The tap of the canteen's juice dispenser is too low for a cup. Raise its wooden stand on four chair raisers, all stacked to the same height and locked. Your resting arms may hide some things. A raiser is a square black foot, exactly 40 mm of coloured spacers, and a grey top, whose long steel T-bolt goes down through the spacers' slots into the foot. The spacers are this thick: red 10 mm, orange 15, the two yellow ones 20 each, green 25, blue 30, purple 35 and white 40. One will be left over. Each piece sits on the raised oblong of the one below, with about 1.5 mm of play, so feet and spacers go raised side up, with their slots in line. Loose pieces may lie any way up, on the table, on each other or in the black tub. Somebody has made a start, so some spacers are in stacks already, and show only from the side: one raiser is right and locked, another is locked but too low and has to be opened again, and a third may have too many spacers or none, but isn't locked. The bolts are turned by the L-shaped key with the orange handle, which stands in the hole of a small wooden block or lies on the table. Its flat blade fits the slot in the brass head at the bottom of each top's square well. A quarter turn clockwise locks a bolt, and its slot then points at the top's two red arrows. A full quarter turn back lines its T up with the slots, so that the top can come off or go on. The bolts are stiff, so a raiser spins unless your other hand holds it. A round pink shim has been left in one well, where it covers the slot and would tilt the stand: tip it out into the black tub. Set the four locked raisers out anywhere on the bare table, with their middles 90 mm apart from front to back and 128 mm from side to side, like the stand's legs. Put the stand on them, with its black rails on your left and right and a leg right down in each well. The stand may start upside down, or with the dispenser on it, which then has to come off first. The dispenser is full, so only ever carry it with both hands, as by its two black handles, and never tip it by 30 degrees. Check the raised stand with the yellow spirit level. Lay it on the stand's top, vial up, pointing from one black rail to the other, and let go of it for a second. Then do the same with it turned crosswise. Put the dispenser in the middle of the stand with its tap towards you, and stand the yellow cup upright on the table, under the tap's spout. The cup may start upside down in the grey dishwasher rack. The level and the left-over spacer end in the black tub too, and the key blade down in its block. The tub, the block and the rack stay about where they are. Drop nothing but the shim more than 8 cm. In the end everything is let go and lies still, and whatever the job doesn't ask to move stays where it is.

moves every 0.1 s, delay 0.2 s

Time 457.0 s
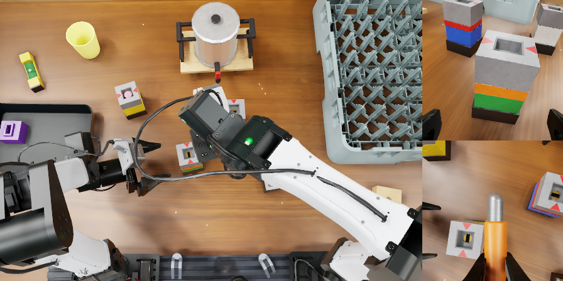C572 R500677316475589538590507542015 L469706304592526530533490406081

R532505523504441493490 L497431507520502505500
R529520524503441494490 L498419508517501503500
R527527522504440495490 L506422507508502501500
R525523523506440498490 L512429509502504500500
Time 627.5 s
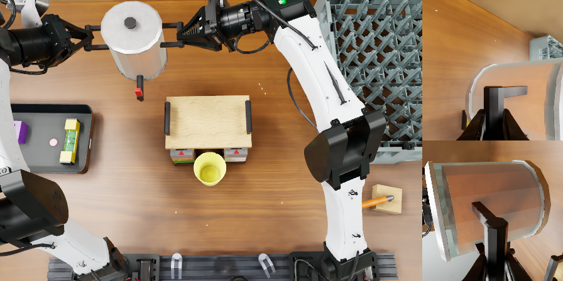C572 R481654354408539494539592505015 L437653354557560555571429504015

R500504499 L500507501
R500504499 L500507501
R500504499 L500507501
R500503500 L500505501
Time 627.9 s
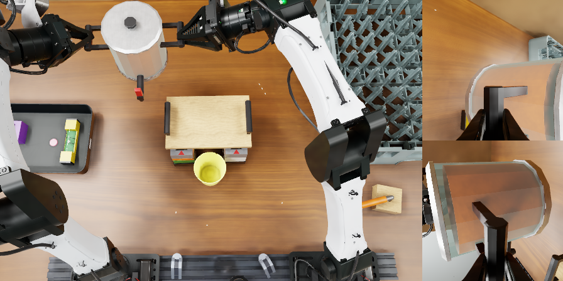C572 R481655354408539494539592503015 L437653354558560555570429504015

R500502500 L500504500
L500504500
L500503500
L500503500
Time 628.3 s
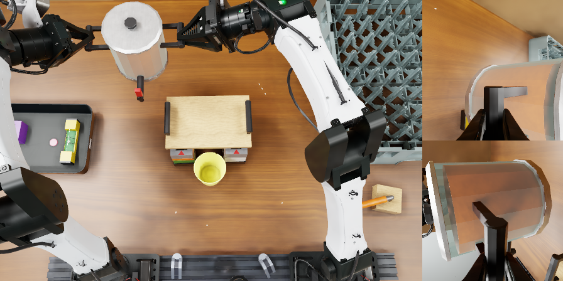C572 R481655354408539494539592502015 L437654354558560555570428505015

L500503500
L500503500
L499503500
L499502500
L499502500
L499502500
L499502500
L499502500
L499502500
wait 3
R513500487500500500490 L513502487499501501490
R526500474498501499490 L527502473499502501490
R538497464 L538498462
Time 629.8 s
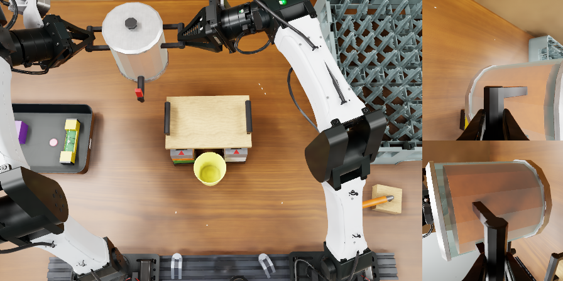C572 R482656354408540494540592501015 L438655354558560554569428505015

R541487462504501502490 L541485459504502503490
R542483463507501503490 L541478460506502503490
R541486465506501503490 L541482461506503503490
R540492468505501503490 L540489463504502502490
